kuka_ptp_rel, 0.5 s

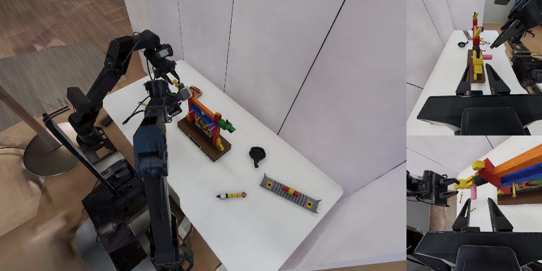R joints 55 124 -93 3 -18 63, 364 94 236, 71 45 -53, -1 -76 -65, 39. L joints 2 144 -134 85 -76 96, 423 188 241, 2 -97 -26, -100 -2 0, 35. Camera 30 -471 900, 37 43 -82, 76 -65 0

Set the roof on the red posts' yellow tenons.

R: PTP_REL {A1 -0.95, A2 -7.71, A3 11.70, A4 0.25, A5 -3.38, A6 2.53}
R: GRIP(40.3)
L: PTP_REL {A1 0.07, A2 0.29, A3 -0.68, A4 0.68, A5 0.01, A6 0.33}
L: GRIP(35.7)
